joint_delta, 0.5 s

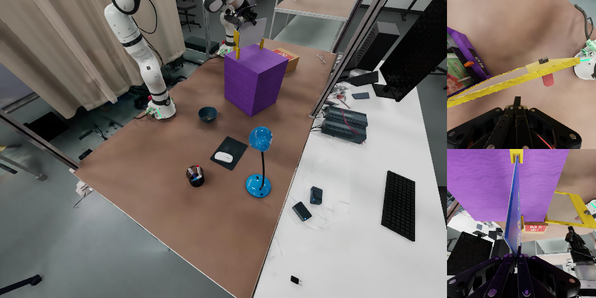R joints 49 -13 -3 -120 28 151 139, 430 -25 519, 30 68 -66, -93 38 -4, 4. L joints -21 -36 -21 -145 -13 110 109, 263 271 336, 0 0 -100, -62 78 0, 0. Camera 856 -1144 861, -29 51 -81, 87 49 -1

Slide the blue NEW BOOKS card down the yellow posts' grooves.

R515501490464542541457497 L500500500500500500500499
